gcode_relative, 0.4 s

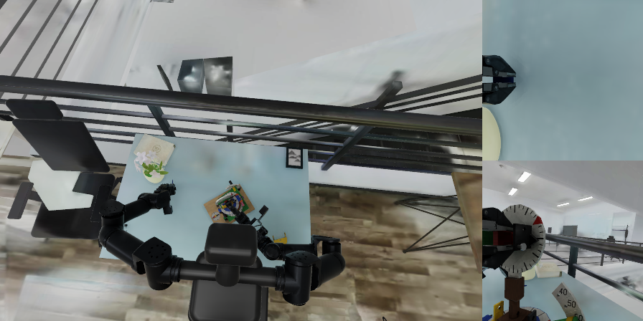R 285 37 279, 66 74 -7, 3 -12 -99, 18. L 420 419 23, 49 9 -87, -18 98 0, 8. Camera 72 -22 1427, 37 1 -93, 8 -100 2

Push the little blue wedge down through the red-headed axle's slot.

T1 G91 G1 X0.0 Y0.0 Z0.0 A0.0 B0.0 C0.0 S0.0
T2 G91 G1 X-1.6 Y-2.2 Z26.4 A-0.6 B1.7 C0.3 S0.0
